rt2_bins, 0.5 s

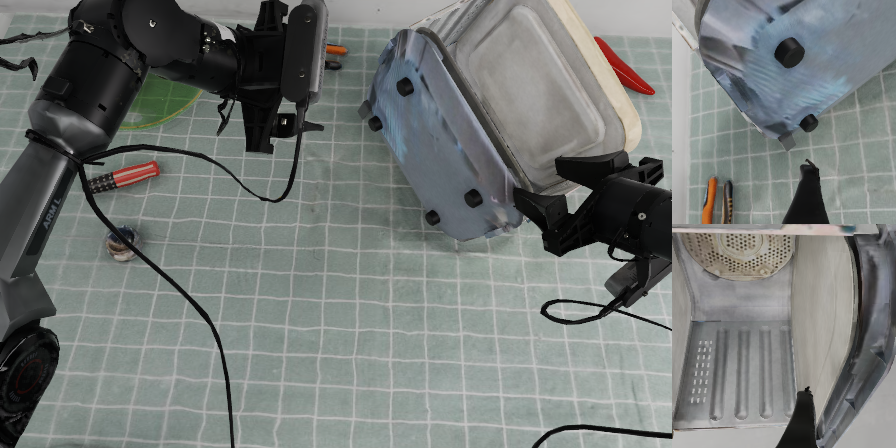R 340 -180 255, 64 53 -55, -64 77 -1, 59. L 417 65 290, 37 -58 -72, -87 6 -50, 59. Camera 4 18 759, 48 3 -87, 6 -100 0

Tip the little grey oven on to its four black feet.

0 149 145 110 127 128 127 154 128 128 128 128 128 128 103
